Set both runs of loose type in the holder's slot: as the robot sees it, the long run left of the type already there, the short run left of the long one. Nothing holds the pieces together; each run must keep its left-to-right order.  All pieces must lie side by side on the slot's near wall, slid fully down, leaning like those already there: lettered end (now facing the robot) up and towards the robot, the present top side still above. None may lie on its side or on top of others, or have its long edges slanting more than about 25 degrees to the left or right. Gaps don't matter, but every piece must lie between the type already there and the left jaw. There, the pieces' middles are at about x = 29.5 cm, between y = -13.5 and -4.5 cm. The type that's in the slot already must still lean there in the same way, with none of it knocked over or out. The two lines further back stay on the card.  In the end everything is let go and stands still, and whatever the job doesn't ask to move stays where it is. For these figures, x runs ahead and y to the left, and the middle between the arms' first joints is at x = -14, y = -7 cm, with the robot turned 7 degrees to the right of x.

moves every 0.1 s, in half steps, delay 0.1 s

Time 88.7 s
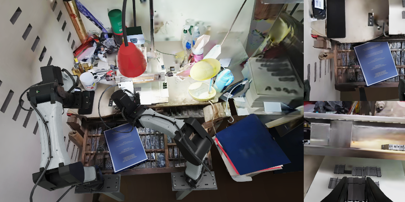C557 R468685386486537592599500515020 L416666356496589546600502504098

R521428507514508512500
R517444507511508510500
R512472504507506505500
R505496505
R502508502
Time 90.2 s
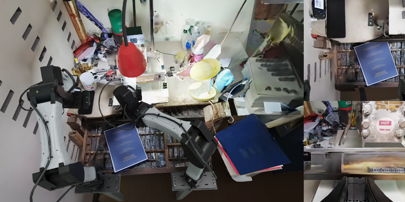C557 R470675388488530595599505511020 L416666356496589546600502504098

R498508500
R498506500
hold
hold
hold
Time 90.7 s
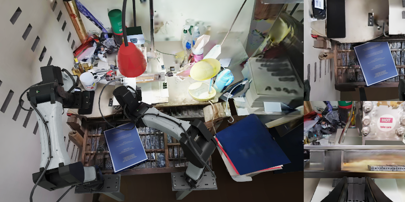C557 R470676388488531594599505511020 L416666356496589546600502504098

hold
R498498514
R496500526498500500500
R495498530
R493490531
R492484525
R490482523
R490488525
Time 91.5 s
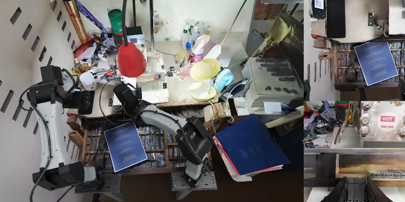C557 R471678392490532594600503509020 L416666356496589546600502504098

R493490521
R491494517498496502500
R492498515
R491500517
R492500511
